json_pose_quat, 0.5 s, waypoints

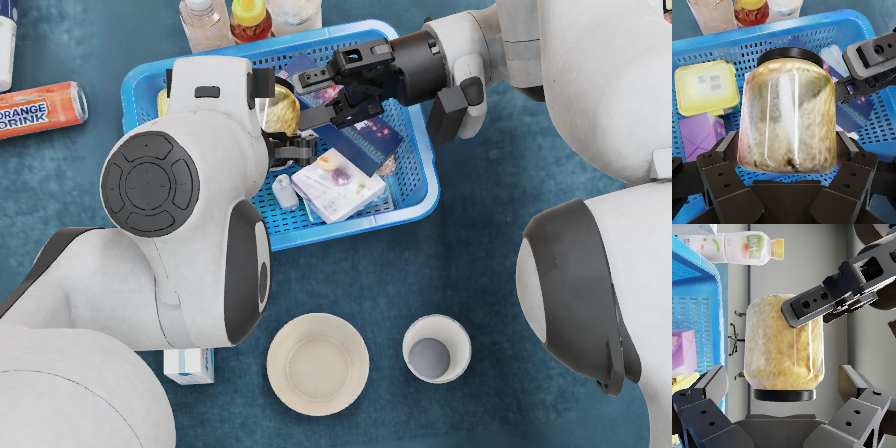R 551 29 209, -26 97 3, 0 -3 100, 85. L 505 75 217, 44 -17 -88, -14 -98 12, 70. Camera 161 22 1031, 29 -2 -96, -8 -100 0
{"right": {"position": [0.551, 0.029, 0.209], "rotation": [0.091, 0.092, -0.690, -0.712], "gripper": 0.085}, "left": {"position": [0.505, 0.075, 0.217], "rotation": [0.076, 0.968, -0.054, 0.234], "gripper": 0.070}}

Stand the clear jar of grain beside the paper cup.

{"right": {"position": [0.534, 0.066, 0.212], "rotation": [0.093, 0.085, -0.701, -0.702]}, "left": {"rotation": [0.077, 0.968, -0.049, 0.233], "gripper": 0.050}}
